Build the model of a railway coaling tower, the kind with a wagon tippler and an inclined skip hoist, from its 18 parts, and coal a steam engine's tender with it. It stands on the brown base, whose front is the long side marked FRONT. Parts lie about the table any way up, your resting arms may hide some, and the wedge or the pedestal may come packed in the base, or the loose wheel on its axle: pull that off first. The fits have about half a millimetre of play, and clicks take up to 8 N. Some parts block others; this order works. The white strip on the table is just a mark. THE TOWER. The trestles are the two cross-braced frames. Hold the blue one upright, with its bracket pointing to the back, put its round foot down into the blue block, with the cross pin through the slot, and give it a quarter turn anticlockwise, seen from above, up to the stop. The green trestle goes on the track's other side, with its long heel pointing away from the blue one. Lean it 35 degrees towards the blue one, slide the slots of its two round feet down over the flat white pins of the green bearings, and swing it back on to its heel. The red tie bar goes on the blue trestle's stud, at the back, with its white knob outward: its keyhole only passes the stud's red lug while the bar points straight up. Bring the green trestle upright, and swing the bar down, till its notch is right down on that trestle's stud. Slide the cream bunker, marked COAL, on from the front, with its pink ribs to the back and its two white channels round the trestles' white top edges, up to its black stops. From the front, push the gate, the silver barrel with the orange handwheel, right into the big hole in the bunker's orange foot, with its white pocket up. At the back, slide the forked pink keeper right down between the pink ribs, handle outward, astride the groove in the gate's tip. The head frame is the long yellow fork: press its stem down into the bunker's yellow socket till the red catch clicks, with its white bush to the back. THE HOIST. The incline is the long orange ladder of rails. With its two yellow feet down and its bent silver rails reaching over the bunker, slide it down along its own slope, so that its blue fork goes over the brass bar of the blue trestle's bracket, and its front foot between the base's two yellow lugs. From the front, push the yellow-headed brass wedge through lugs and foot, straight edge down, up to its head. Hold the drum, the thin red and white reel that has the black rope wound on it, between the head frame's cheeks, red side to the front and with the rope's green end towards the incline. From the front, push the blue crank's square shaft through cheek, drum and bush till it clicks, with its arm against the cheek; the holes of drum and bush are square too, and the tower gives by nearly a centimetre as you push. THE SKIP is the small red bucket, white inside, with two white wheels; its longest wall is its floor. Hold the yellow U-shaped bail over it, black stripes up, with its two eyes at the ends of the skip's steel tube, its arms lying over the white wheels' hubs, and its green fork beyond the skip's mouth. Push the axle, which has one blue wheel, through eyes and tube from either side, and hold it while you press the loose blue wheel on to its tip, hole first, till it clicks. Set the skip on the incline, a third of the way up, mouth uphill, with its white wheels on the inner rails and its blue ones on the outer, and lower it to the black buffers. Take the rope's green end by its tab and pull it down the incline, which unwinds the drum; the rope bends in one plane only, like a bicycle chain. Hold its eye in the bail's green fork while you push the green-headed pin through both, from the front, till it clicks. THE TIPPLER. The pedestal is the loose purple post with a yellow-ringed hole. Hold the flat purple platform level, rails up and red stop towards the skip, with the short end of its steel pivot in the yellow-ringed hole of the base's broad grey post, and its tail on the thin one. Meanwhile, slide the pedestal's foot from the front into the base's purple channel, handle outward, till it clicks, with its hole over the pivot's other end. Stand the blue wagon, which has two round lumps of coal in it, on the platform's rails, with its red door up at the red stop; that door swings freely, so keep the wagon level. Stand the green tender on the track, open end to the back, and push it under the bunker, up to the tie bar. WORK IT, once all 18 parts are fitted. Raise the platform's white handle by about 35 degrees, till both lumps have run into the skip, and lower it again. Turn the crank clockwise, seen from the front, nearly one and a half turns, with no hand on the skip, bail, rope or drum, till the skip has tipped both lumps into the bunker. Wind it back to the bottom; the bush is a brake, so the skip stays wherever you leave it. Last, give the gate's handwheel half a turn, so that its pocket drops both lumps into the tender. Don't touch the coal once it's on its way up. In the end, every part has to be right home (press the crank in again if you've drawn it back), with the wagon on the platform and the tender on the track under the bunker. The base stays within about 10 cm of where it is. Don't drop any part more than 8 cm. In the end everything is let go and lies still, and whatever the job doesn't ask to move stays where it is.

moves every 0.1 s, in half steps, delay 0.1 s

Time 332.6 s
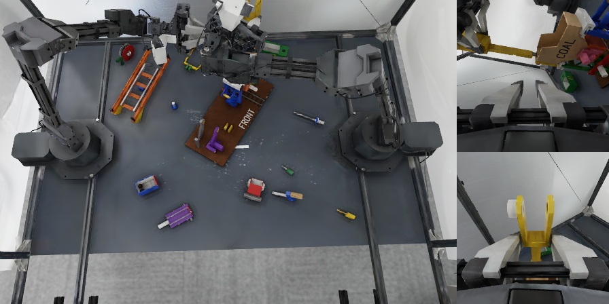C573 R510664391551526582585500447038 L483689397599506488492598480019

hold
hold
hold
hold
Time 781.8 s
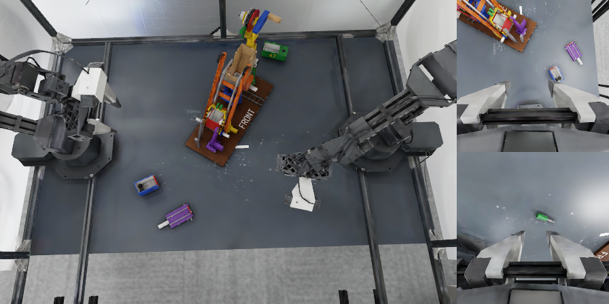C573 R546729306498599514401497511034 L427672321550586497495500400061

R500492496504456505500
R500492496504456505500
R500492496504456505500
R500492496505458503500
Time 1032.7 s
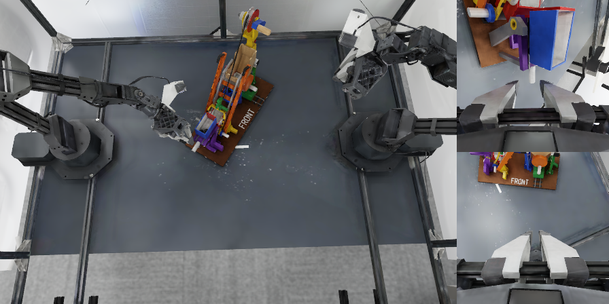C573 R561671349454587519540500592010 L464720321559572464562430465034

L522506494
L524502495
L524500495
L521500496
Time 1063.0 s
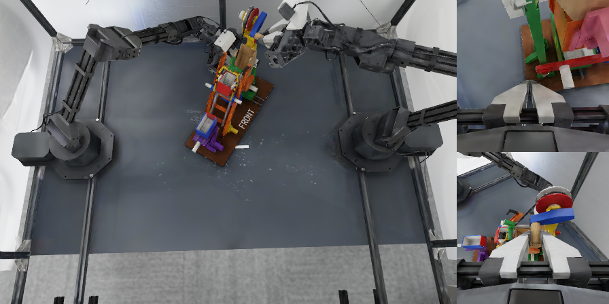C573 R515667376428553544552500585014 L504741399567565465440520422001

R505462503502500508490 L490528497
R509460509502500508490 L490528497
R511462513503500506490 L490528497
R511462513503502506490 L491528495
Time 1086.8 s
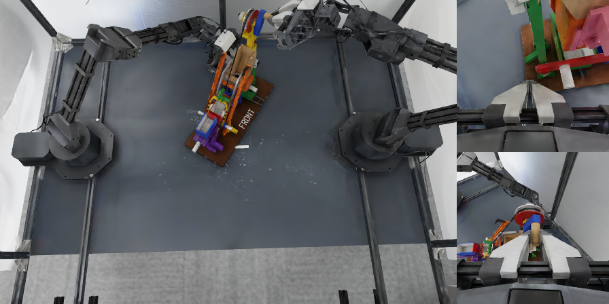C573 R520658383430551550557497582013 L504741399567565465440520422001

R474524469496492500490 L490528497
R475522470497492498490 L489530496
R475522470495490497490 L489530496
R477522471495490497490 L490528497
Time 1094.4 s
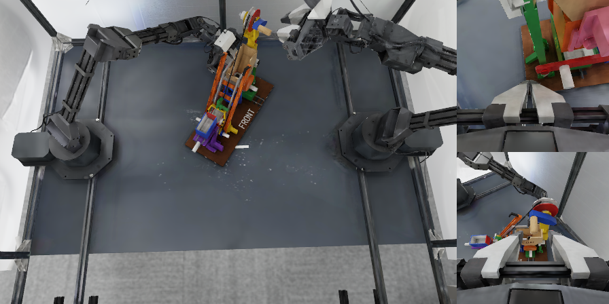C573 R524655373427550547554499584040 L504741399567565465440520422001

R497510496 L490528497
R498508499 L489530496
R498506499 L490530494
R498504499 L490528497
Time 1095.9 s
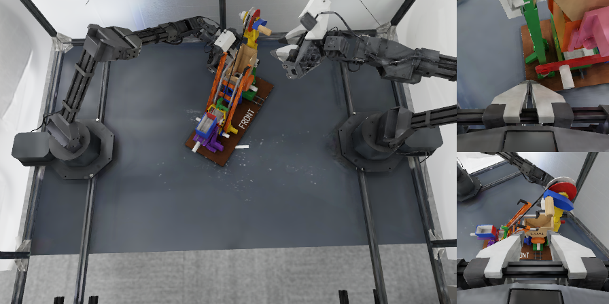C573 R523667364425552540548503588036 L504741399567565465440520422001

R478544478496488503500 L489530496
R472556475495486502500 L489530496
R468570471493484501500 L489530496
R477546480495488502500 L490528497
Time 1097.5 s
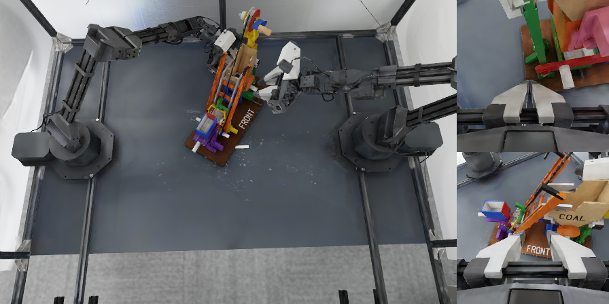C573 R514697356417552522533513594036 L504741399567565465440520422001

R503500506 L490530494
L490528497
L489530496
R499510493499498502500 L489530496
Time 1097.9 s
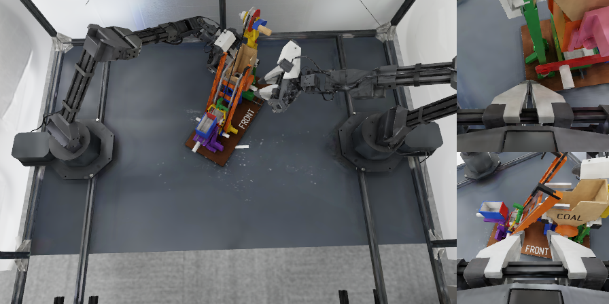C573 R514698357418552522534513593036 L504741399567565465440520422001

R500520488496496503500 L490530494
R501534487496496503500 L489530496
R501542487496498503500 L489530496
R504542493498502503500 L489530496
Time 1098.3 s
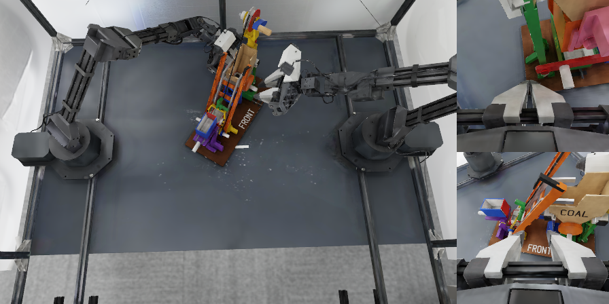C573 R515702355416551520532516594036 L504741399567565465440520422001

R507542499497506505500 L489530496
R512542507501510503500 L490530494
R517542514506512501500 L490528497
R526544524510516499500 L489530496
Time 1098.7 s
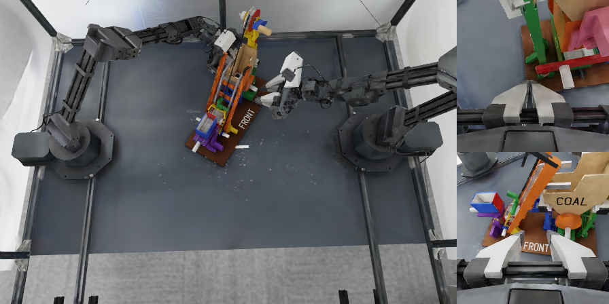C573 R517709357416548526537515592036 L504741399567565465440520422001

R532544529511520497500 L489530496
R534542530511520492500 L490528497
R533536527512518491500 L489530496
R528530523509514491500 L489530496
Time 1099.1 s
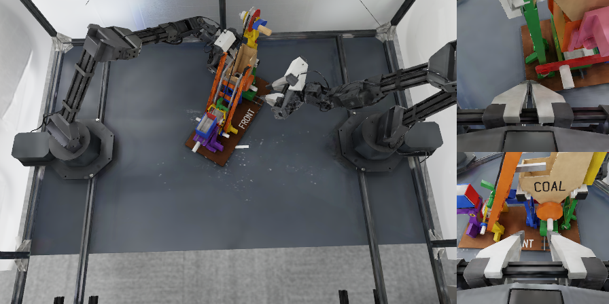C573 R523716364422548540548506587036 L504741399567565465440520422001

R523526515508510493500 L489530496
R506522510506504494500 L489530496
R493518508 L490530494
R490516506 L489530496
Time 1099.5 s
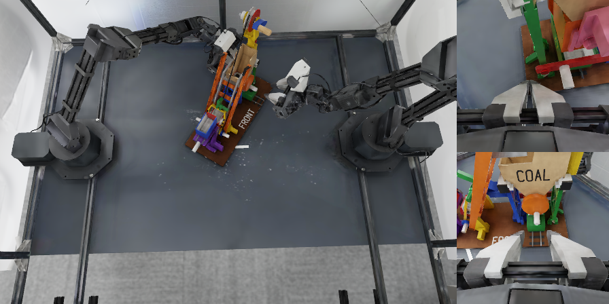C573 R525719366425549545552502585036 L504741399567565465440520422001

R484508507 L489530496
R482506511 L489530496
R481504510502502501500 L490528497
R483504509 L489530496
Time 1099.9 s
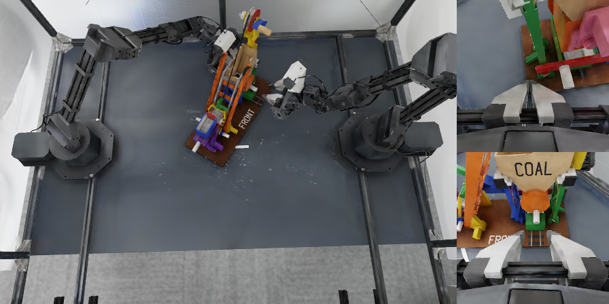C573 R523722368426550545552501585036 L504741399567565465440520422001

R485498506 L490528497
R490496501 L489530496
R493496501 L489530496
R493496501 L489530496
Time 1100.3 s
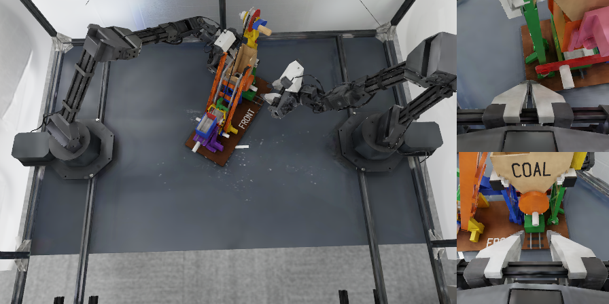C573 R522722368426550546553501585036 L504741399567565465440520422001

R493494501 L489530496
R493496501 L490528497
R496498500 L489530496
R496498500 L490528497
L489530496
L490528497
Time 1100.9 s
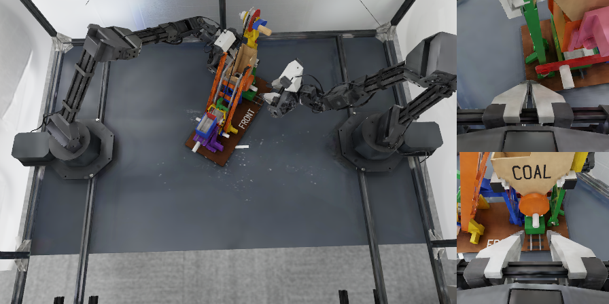C573 R522722368426550546553501585036 L504741399567565465440520422001

L490528497
L490530494
L490530494
R492506502 L490530494
R483510509 L489530496
R478514515 L489530496
R479514518 L489530496
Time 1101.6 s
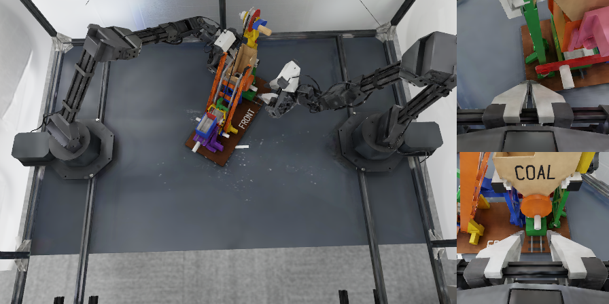C573 R519724369426550545552500586036 L504741399567565465440520422001

R482512520 L489530496
R486510517 L490528497
R488506514 L489530496
R489506512 L489530496
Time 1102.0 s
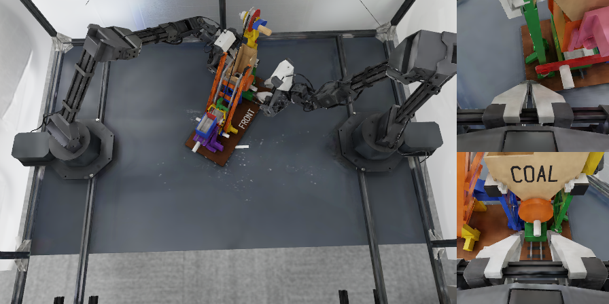C573 R516726371426550545552500586036 L504741399567565465440520422001

R489506512 L489530496
R490506513 L489530496
R491504511 L490530494
R495502509 L489530496
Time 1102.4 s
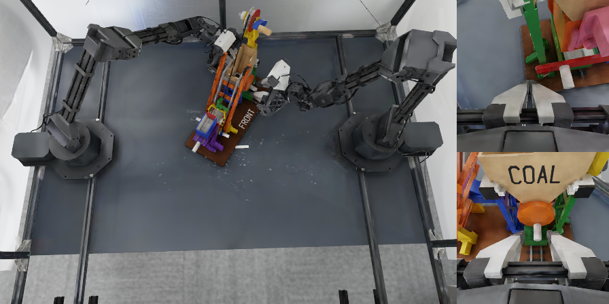C573 R514727373426550545552500586036 L504741399567565465440520422001

R499500506 L490528497
R499498506 L489530496
R502496505 L489530496
R502496505 L490528497
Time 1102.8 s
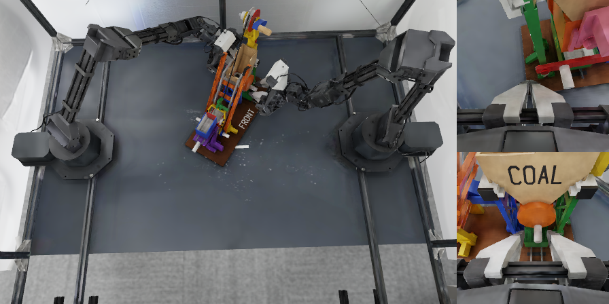C573 R514728373426550545552500585036 L504741399567565465440520422001

R502498505 L489530496
R501496503 L489530496
L489530496
R500500500500498500465 L489530496
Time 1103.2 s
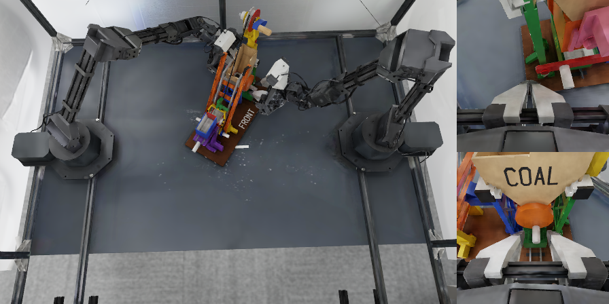C573 R514727373426550546553500585036 L504741399567565465440520422001

R500498500500498500465 L489530496
R500498500500498500479 L489530496
R501500498500500500489 L489530496
R501500498500500500489 L489530496
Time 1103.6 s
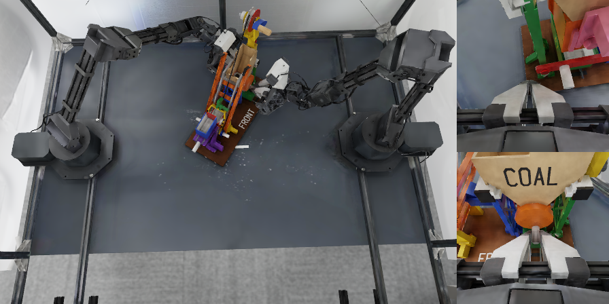C573 R514727373426550545552501585012 L504741399567565465440520422001

R501500498500500500489 L489530496
L489530496
L489530496
L489530496
L489530496
L489530496
L489530496
L489530496
L489530496
L489528496
L489530496
R496498495 L490530494
R491500491 L489528496
R489500487 L489530496
R485496485 L489530496
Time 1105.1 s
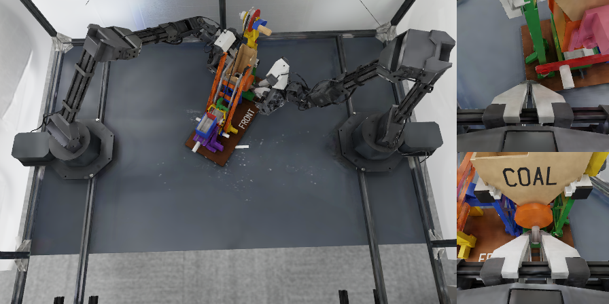C573 R514727373426550546553501585012 L504741399567565465440520422001

R485492485 L489530496
R483490486 L489530496
R484488484 L490528497
R484486487 L489530496
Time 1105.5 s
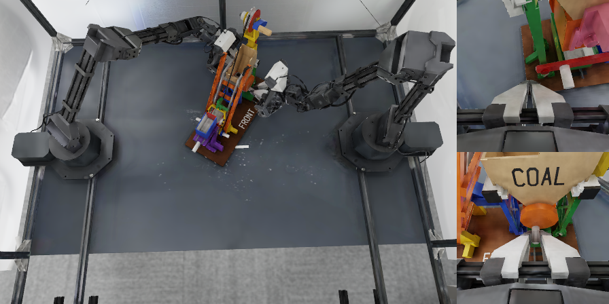C573 R513727371427550546553500585012 L504741399567565465440520422001

R485482489 L490530494
R486478492 L489530496
R487478495 L489530496
R489478499 L489530496
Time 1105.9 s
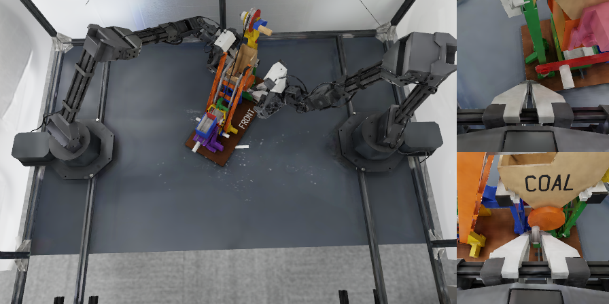C573 R512725369426550545552500585012 L504741399567565465440520422001

R492478502 L490528497
R495480504 L489530496
R494478506 L489530496
R497482510 L489530496
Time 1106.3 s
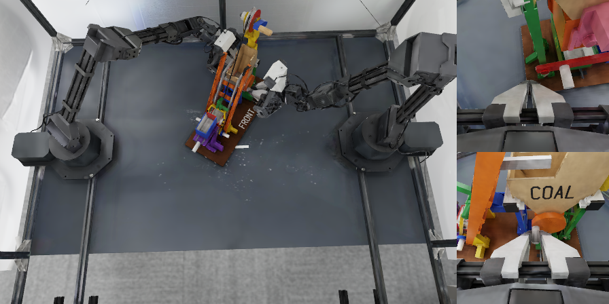C573 R511721368426550545552500585012 L504741399567565465440520422001

R498482512 L489528496
R500482516 L490528497
R500484516 L489530496
R499488513 L490530494
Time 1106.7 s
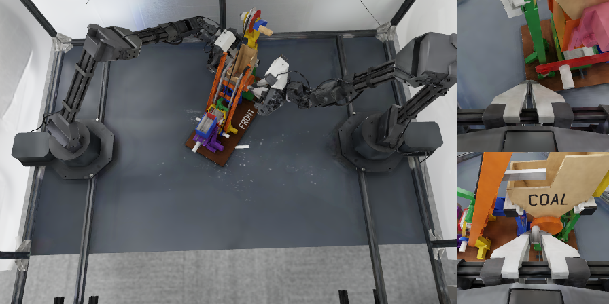C573 R512719369426550545552501585012 L504741399567565465440520422001

R502492517 L489530496
R503492520 L489530496
R504492521 L490528497
R506492522 L489530496
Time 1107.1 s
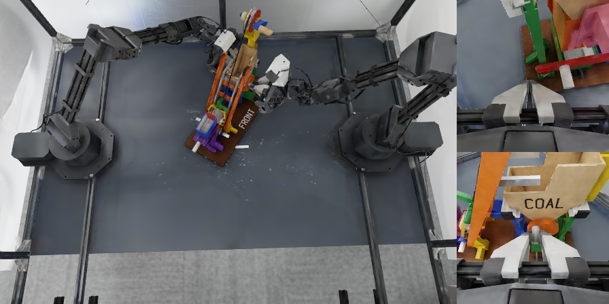C573 R513718371425550545551500586012 L504741399567565465440520422001

R508496523 L490530494
R508498523 L489530496
R506500517 L490530494
R505500512 L489530496
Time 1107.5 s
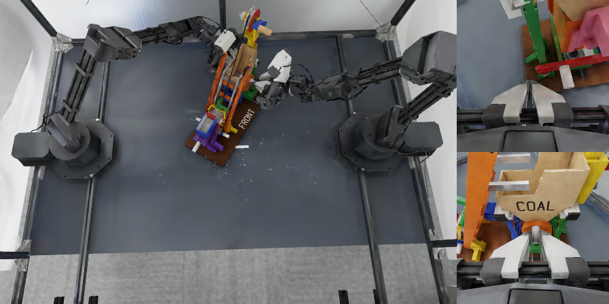C573 R514717373425549545552500586012 L504741399567565465440520422001

R502500508 L489530496
R501502507 L489530496
R501500507 L490528497
R501500507 L490528497
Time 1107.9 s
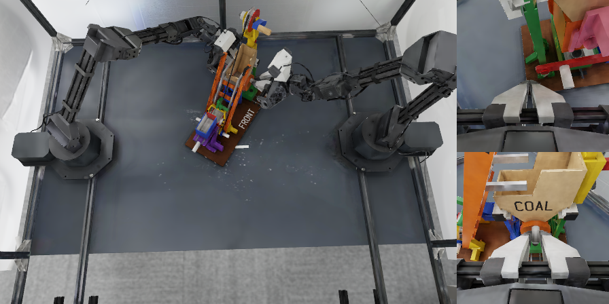C573 R514717374425549545552500586012 L504741399567565465440520422001

R501502507 L489528496
R500500504 L489530496
L489530496
L489530496
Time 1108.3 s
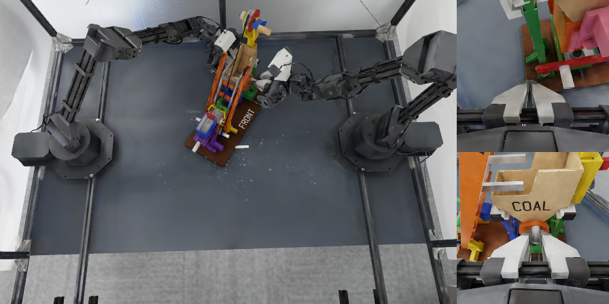C573 R514717374426550545552501585012 L504741399567565465440520422001

L490528497
L489530496
L489528496
L489530496
L490528497
R498500503 L489530496
R495500504 L489528496
R492500502 L489530496
R493500505 L489530496
R500500500 L490530494
R500500500 L490528497
R502500501 L489530496
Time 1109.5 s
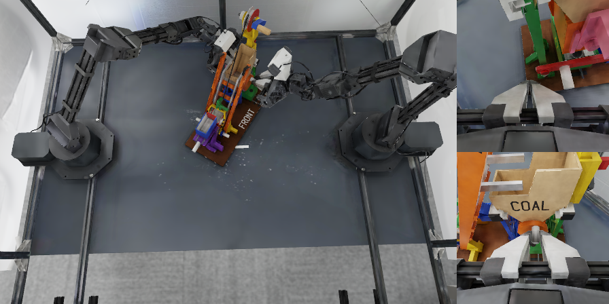C573 R514717375426550545552500585012 L504741399567565465440520422001

R503498499 L489530496
R505500498 L489530496
R506498497 L489530496
R509498496 L489528496
R506496497 L489530496
R504496497 L489530496
R504496497 L490530494
R504498497 L490530494497500505500
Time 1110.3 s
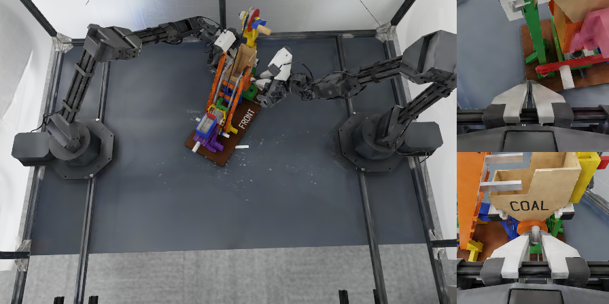C573 R514717375426550545552501585012 L504741399567565465440520422001

R504496497 L489530496
R504496497 L489528496
R504498497 L489528496
R503498499500500500526 L489528496
R501498498500500500526 L489528496
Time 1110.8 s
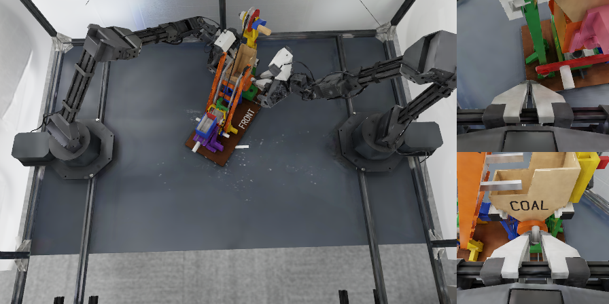C573 R514717374426550545552501585017 L504741399568565465440520422001

R501500498500500500520 L489528496
R501504498 L490528494
R501504498 L489528496
L489530496499500506500
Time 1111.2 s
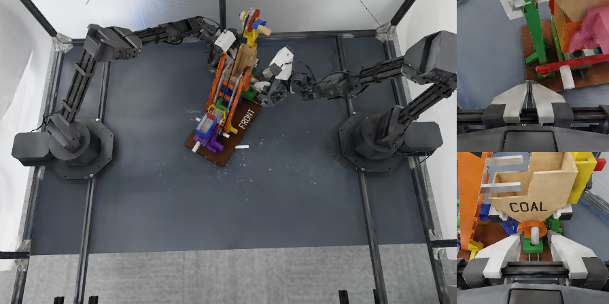C573 R515716375426549545553501585037 L504741399568565465440520422001

L489528496499500506500
L489528496
L489528496
L490528494497500505500
L489528496497500505500
L490528494499500506500
L489528496
L489528496
L489528496
L489528496
L489528496
L489528496
R507496495 L489514496
R516490488 L489502496
R526480482 L478488502
R531474478 L469476506
R522478480 L471474507
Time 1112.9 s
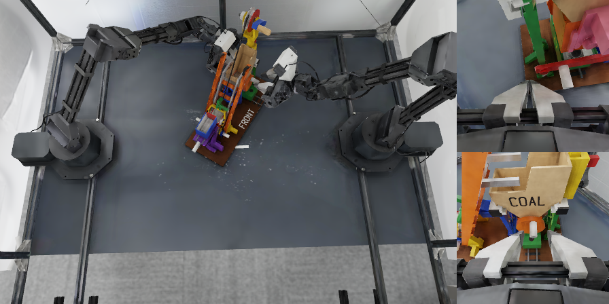C573 R518715373426550546553501585037 L503741399566566464439519423001

R521482482 L472472514
R520484484 L475474516
R519484483 L475476516
R516488484 L479478513
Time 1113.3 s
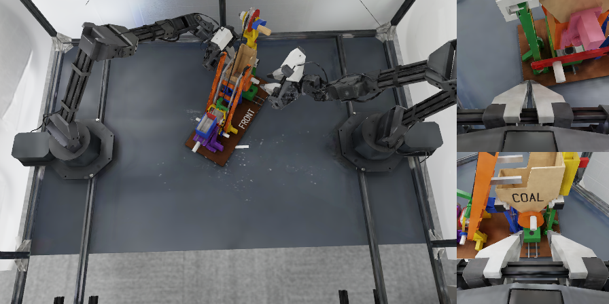C573 R523712371426549546553501585037 L500738400565567464439518423001

R510490487 L482480511
R509492489 L486484508
R509490489 L487486507
R511492488 L489486508
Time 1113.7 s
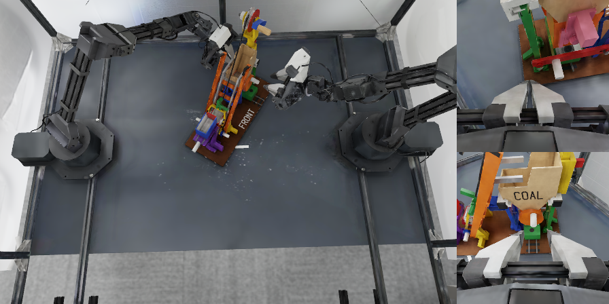C573 R525710369426549546553501585037 L499737400565567464439518423001

R510492487 L489488508
R506496490 L489488508
R501496494 L489488508
R500500496 L490490506
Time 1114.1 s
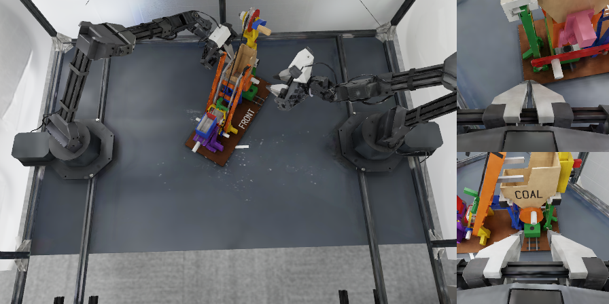C573 R526709368426549546553501584037 L499736401565567464439518423001

R498500495 L495494504
hold
R498498495
hold
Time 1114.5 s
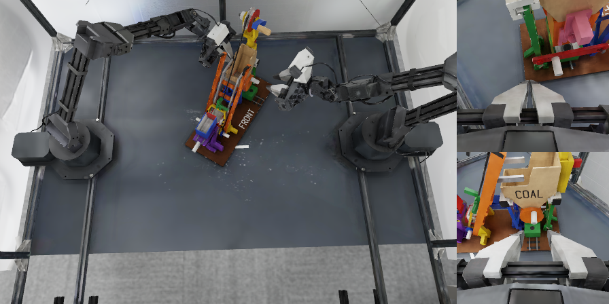C573 R526709368426549546553501585037 L498736401566567465440518422001

hold
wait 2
L492492493497500498500
L482486488494502499500
L460466473488500498539
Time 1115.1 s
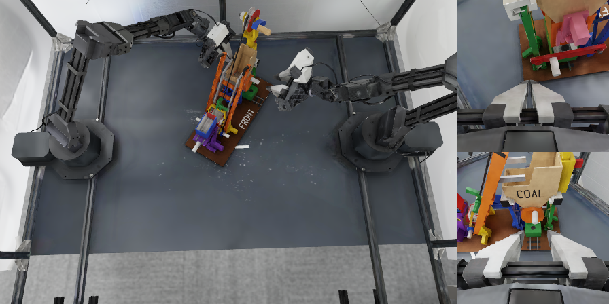C573 R526709368426549545553501585037 L497735400565566463439516422001

L443452463483498497539
L431466473490492510526
L427490487497486521507
L435516502506480531500
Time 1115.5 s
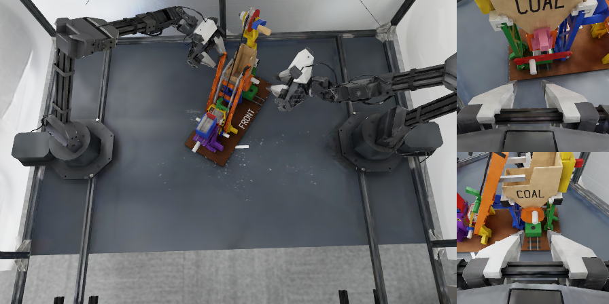C573 R526709368426549545553501585037 L486728395564567461442508419040

L442528513513478535500
L447532525517478535500
L448530531520478534500
L453526535524478532500
